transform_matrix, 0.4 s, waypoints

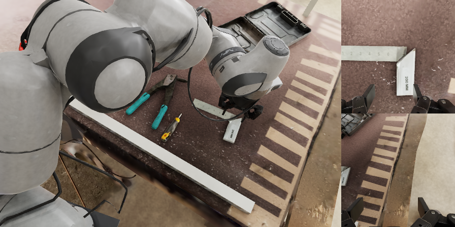R 345 -470 395, 49 -2 -87, -4 -100 1, 88. L 510 -131 95, 3 0 -100, -10 -100 -1, 66. Camera -2 0 854, 50 9 -86, 30 -95 7
right matrix: 0.872 -0.036 0.488 0.345 -0.028 -0.999 -0.022 -0.470 0.489 0.006 -0.872 0.395; gripper: 0.088
left matrix: 0.995 -0.096 0.032 0.510 -0.097 -0.995 0.003 -0.131 0.031 -0.006 -0.999 0.095; gripper: 0.066

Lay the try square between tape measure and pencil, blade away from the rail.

left matrix: 0.994 -0.110 0.009 0.510 -0.110 -0.994 0.007 -0.155 0.008 -0.008 -1.000 0.040
